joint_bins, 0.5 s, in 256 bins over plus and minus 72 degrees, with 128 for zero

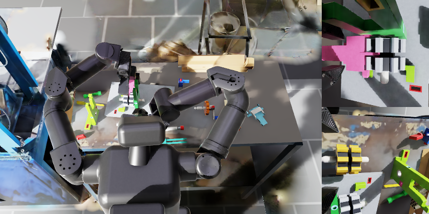R joints 65 -149 -72 -141 -107 43 -38, 304 58 92, 39 46 -80, 92 -11 38, 94. L joints -98 26 -92 -72 -21 -47 -73, 551 72 95, 27 -3 -96, 11 99 0, 48. Camera -323 -65 1276, 52 -1 -85, -2 -100 0

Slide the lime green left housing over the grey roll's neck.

128 128 128 128 128 128 128 234 122 128 130 129 138 125 120 123
